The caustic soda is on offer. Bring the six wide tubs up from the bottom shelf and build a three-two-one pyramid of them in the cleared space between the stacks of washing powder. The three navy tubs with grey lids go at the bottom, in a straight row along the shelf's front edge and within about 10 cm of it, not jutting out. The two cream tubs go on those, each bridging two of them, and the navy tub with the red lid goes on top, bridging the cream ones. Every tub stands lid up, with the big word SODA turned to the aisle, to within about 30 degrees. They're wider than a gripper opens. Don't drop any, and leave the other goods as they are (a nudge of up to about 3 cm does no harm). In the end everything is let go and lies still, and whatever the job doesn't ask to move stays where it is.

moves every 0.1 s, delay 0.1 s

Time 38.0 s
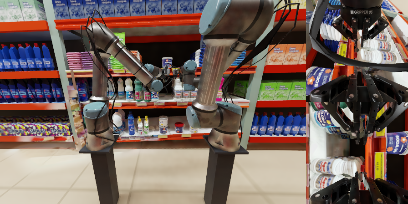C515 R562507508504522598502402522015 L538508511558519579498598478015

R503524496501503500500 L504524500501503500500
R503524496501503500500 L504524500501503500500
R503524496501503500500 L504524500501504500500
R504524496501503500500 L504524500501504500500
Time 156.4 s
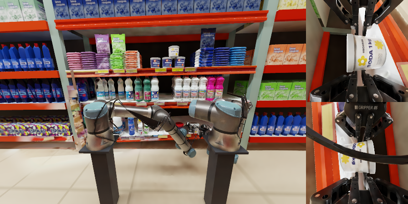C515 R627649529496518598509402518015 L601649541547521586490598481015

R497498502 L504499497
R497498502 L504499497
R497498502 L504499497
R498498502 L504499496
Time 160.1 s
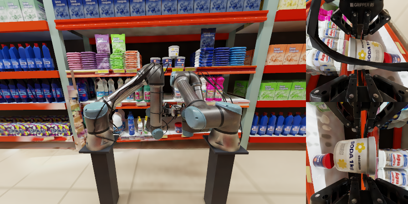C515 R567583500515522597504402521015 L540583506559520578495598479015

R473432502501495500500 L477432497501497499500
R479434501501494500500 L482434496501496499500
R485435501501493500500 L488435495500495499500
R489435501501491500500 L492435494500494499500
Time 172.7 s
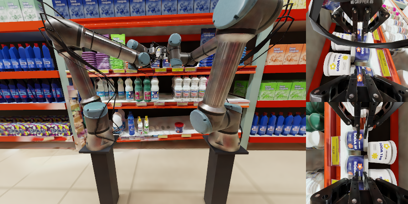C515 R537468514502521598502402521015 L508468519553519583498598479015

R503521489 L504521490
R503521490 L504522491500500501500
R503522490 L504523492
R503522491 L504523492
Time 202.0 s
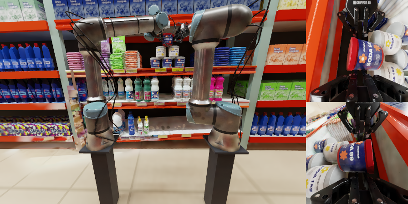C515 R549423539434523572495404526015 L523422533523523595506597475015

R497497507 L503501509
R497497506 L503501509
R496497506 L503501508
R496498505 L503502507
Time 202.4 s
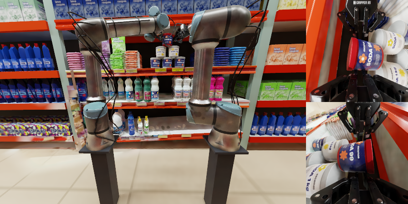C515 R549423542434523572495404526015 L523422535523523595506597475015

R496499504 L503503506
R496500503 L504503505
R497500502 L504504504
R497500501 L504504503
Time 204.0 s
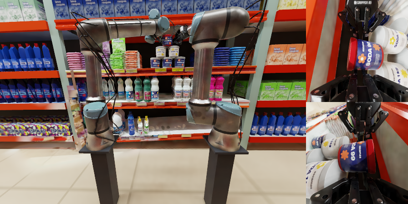C515 R549425544434523572495404526015 L523424538523523595506597475015

R497500497 L504505499
R497499497 L504505499
R497499497 L504504499
R497498496 L504504499
R497498496 L504504499
R497498496 L503503499
R497498496 L503503499
R499498497 L501503498
R501497498 L499502498
R503497496 L498502495
R505496495 L497501493
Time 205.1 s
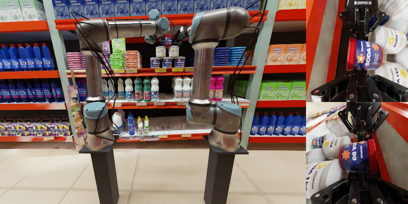C515 R549426544434523572495404526015 L523425538523523595506597475015

R507497490 L497500488
R509497485 L498499483
R509498480 L499499479
R509499477 L501499477
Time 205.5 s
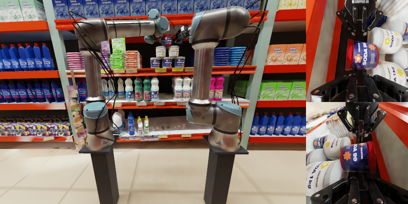C515 R551425542434523571495403526015 L522425536523524594505597474015

R508499476 L502499475
R508499475 L502499475
R508499475 L502499474
R507499477 L502499476
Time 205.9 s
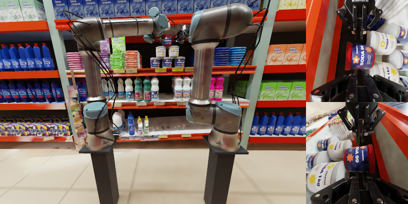C515 R553425537434523571495403526015 L523425530523524594505597474015

R508499477 L501499476
R508499477 L501499476
R508500476 L501499476
R509500476 L501499475
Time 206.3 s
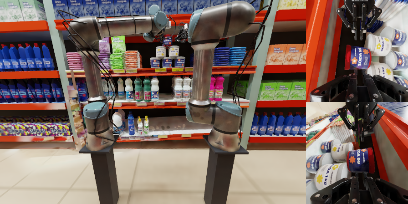C515 R554425532434523571495403526015 L524425524523524594505597474015

R509500476 L501499475
R509499477 L501499476
R508499478 L501499477
R507499479 L501499479
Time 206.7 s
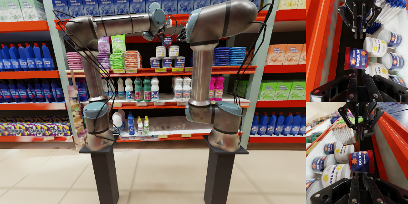C515 R557425526434523571495403526015 L524425519523524594505597474015

R506499482 L500499481
R506500483 L500499483
R505500485 L500499484
R505500486 L500499486
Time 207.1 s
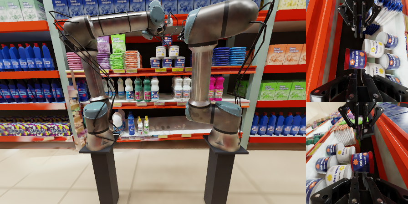C515 R558425522434523571495403526015 L525425514523524594505597474015

R504500487 L500499487
R504499488 L500499488
R504499489 L499499489
R504499490 L499499490
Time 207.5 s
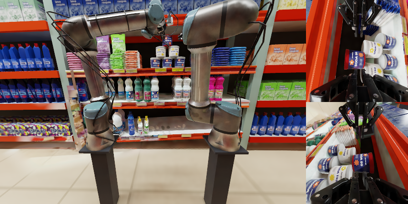C515 R559425519434523571495403526015 L525425511523524594505597474015

R503499491 L499500491
R503500492 L499500492
R502500493 L500500492
R502500493 L500499493
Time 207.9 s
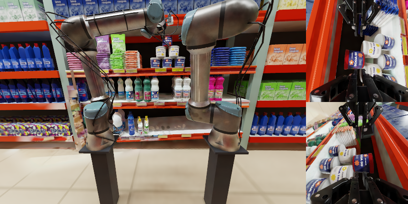C515 R560425517434523571495403526015 L525425509523524594505597474015

R502500494 L500499494
R502500494 L499499494
R502499495 L499499495
R502499495 L499499495
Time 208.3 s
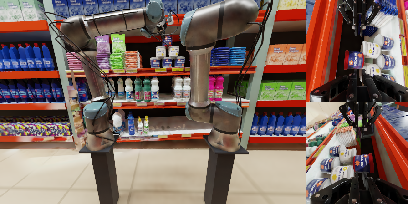C515 R560425516434522571495403526015 L525425508523524594505597474015

R502499495 L499499495
R502500495 L499499495
R501500495 L499499495
R501500495 L499500495
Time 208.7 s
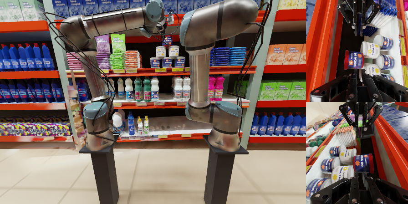C515 R561425515434523571495403526015 L525425506523524594505597474015

R501500495 L499500495
R501499495 L499500495
R502499495 L499499495
R501499496 L499499497
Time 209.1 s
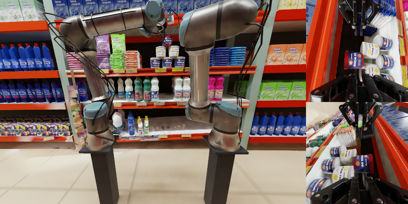C515 R561425514434523571495403526015 L525425505523524594505597474015

R501500497 L499499498
R501500498
hold
hold
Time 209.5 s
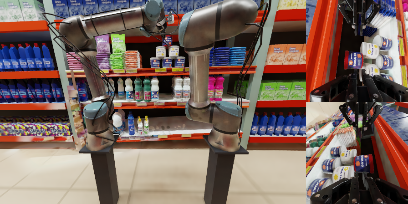C515 R561425513434522571495403526015 L525425505523524594505597475015

hold
hold
hold
hold
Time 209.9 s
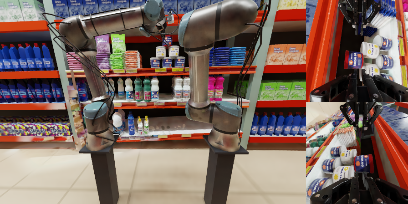C515 R562425513434522571495403525015 L525425505523524594506597475015

hold
hold
hold
hold
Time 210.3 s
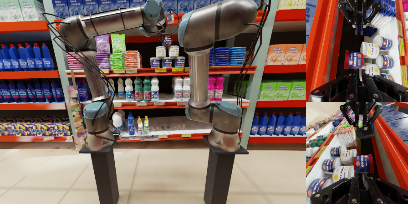C515 R562425513434522571495403525015 L525425505523524594506597475015

hold
hold
hold
hold
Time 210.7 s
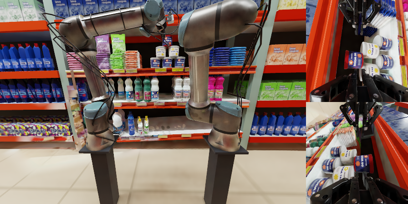C515 R562425513434522572495403525015 L525425505523524594506597475015

hold
hold
hold
hold
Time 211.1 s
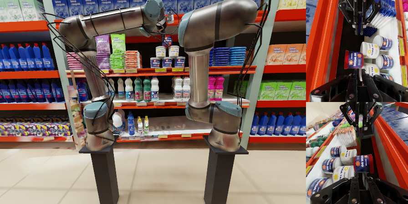C515 R562425513434522572495403525015 L525425505523524594506597475015

done
